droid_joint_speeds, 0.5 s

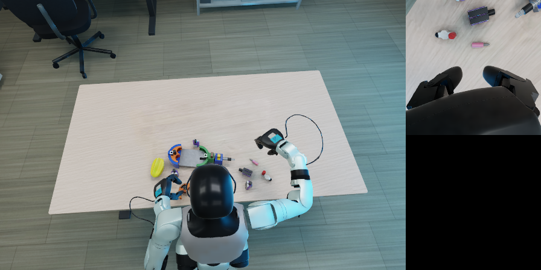R joints -28 -64 -2 12 -31 -36 27, 299 -246 174, 0 1 -100, 70 72 0, 28, tips -11 63 126, -11 99 124, -47 42 56. L joints 24 23 -6 -47 34 33 -7, 176 135 92, 19 -68 -71, 98 18 9, 25, tips 10 63 126, 11 96 129, 46 40 54. Camera -112 27 1105, 47 -1 -88, -5 -100 -2

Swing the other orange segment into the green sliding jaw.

[0.00, 0.00, 0.00, 0.00, 0.00, 0.00, 0.00, 0.64, 0.000, 0.000, 0.000, 0.000, 0.000, 0.000, 0.000, 0.000, 0.000, -0.13, 0.33, 0.17, 0.25, -0.13, -0.63, -0.17, 0.64, 0.000, 0.000, 0.000, 0.000, 0.000, 0.000, 0.000, 0.000, 0.000]
